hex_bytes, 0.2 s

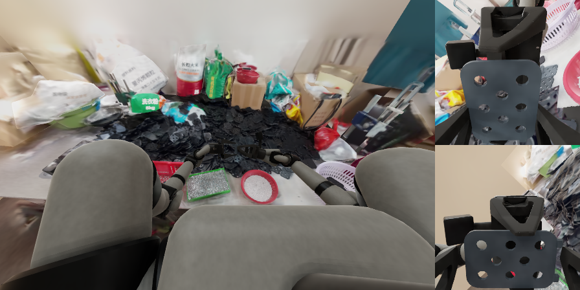R 106 461 425, -97 -16 19, 1 73 68, 89. L 94 473 429, 100 1 -1, -1 69 -73, 54. Base. Camera 677, 0 72 70, 100 0 0

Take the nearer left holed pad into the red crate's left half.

7EF7FA7DF80C7F28010028127E07C68268137F0801800800800
